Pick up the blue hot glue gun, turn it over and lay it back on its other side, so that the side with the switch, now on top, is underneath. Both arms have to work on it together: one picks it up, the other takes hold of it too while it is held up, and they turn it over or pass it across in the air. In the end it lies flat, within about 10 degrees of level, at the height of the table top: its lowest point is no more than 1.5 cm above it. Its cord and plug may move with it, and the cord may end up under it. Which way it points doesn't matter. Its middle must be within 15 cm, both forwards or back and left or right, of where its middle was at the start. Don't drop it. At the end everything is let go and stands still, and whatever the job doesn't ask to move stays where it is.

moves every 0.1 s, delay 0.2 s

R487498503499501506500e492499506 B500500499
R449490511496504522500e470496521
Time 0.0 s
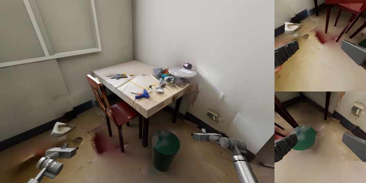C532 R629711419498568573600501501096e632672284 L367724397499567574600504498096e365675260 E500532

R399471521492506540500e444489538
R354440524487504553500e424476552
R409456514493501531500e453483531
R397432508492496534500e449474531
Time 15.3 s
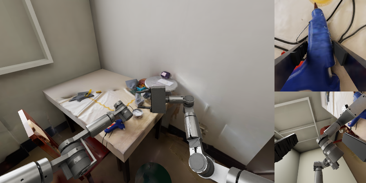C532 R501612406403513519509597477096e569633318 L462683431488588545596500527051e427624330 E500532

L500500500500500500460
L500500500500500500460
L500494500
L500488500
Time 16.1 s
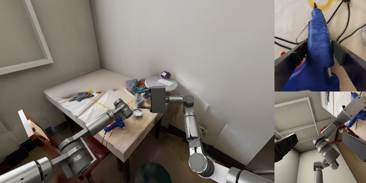C532 R501612406403513519509597477096e569633318 L462678430487588545596500527050e427623331 E500532

L501492500e494497505
L498498501
hold
hold
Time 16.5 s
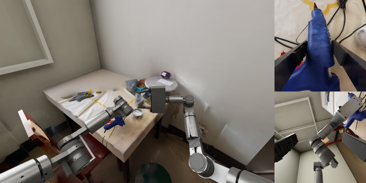C532 R501612406403513519509597477096e569633318 L462674431488588545596500527050e426622333 E500532

L502499500500499498490e500500500
L509497498499497493490e500500500
L517494496498493487490e501500500
L523490496497489481490e501501500
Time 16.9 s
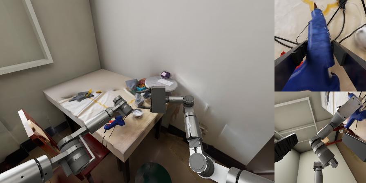C532 R501612406403513519509597477096e569633318 L463673430490589545596497529050e425622333 E500532

L527485495496487475490e500502499
L529478495494484471490e501504499
L528473497492482469490e502502499
L525468499491480467490e502503498
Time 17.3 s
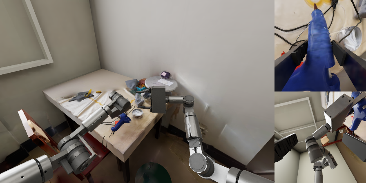C532 R501612406403513519509597477096e569633318 L474668428512591540583468547050e426623332 E500532

L520464501489479466490e503504497
L514462503487479466490e504503498
L507461506486479466490e504503497
L499463508486480467490e504503497
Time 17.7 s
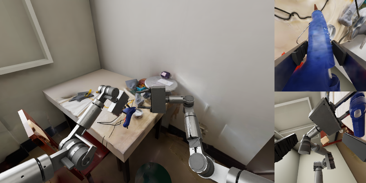C532 R501612406403513519509597477096e569633318 L484653428546581536539445574050e427624331 E500532

L493467508485481470490e505503496
L489472508485483473490e505502497
L488476508488486477490e504502497
L488482506490489481490e504501497
